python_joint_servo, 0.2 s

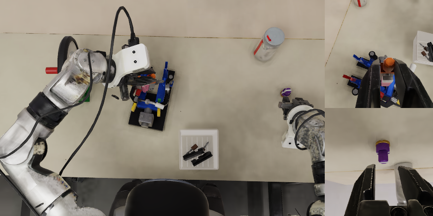R joints -30 -73 20 7 -94 -46 12, 335 -307 58, 65 -3 -76, 6 100 1, 27. L joints -91 65 -64 7 -62 39 -52, 329 43 198, 16 -73 -66, -98 -21 0, 12. Camera 72 8 938, 25 1 -97, 5 -100 0
right.servo_j([-0.518, -1.274, 0.351, 0.115, -1.635, -0.807, 0.208])
right.gripper.move(0.027)
left.servo_j([-1.592, 1.130, -1.118, 0.122, -1.088, 0.685, -0.910])
left.gripper.move(0.012)

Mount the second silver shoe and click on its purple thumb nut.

right.servo_j([-0.526, -1.264, 0.360, 0.125, -1.650, -0.804, 0.201])
left.servo_j([-1.591, 1.130, -1.118, 0.122, -1.088, 0.684, -0.910])
left.gripper.move(0.000)
